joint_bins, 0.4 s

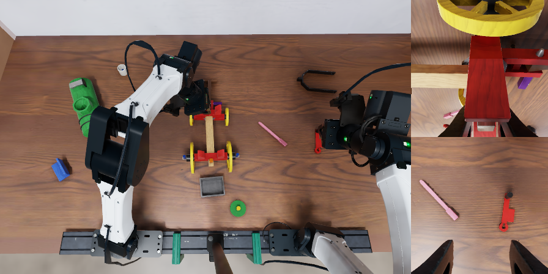R joints -11 67 58 -51 -5 -9, 284 -296 206, 51 -1 -86, -2 -100 0, 40. L joints -19 126 100 -55 25 -115, 403 25 92, -1 -43 -90, 100 3 -2, 20. Camera 56 27 794, 34 0 -94, 0 -100 0

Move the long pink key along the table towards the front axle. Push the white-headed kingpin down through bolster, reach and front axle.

128 128 128 128 128 128 109 128 128 141 114 128 129 52
